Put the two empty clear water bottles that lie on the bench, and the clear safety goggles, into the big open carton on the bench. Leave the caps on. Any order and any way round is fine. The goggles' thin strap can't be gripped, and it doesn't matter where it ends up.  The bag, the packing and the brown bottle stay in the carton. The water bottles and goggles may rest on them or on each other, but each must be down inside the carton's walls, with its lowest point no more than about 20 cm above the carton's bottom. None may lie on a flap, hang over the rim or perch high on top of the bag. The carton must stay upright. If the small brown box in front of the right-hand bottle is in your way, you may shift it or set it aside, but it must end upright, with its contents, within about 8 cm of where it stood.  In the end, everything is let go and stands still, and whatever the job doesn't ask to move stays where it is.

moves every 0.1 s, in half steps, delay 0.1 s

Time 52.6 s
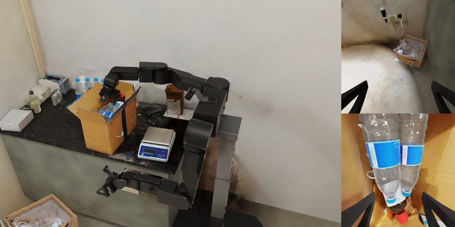C534 R406747647476595518409471531070e488695657 L406818537417553516528516595099e517796496

R494416513492498526500
R496436506496498520500
R499462503497498511500
R501480502
R501486504
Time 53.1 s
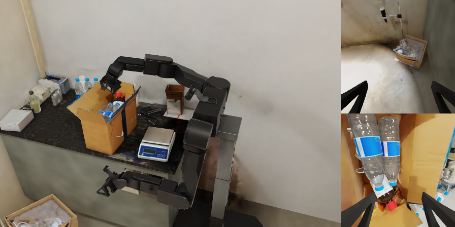C534 R405734650461591514415459533070e495690665 L406818537417553516529516595099e516796496

R501486504
R501486504
R501486504
R501488504
R501492502
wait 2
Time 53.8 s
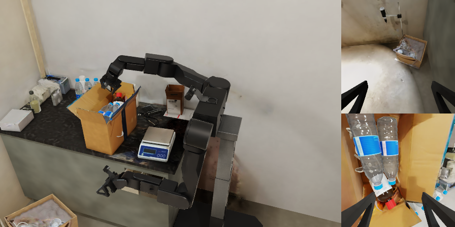C534 R405732651460591513415458533070e495689666 L406818537417553516529516595099e516796496

hold
hold
hold
hold
hold
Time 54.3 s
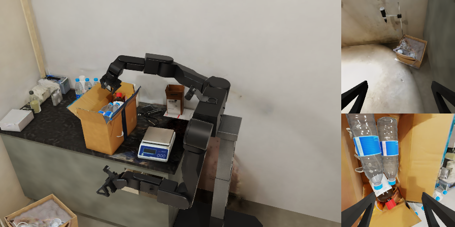C534 R405732651460591513415458533070e495689666 L406818537417553516529516595099e516796496

hold
hold
hold
hold
hold
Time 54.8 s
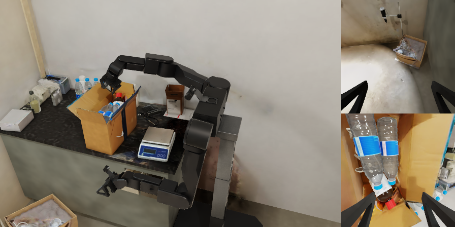C534 R405732651460591513415458533070e495689666 L406818537417553516529516595099e516796496

done
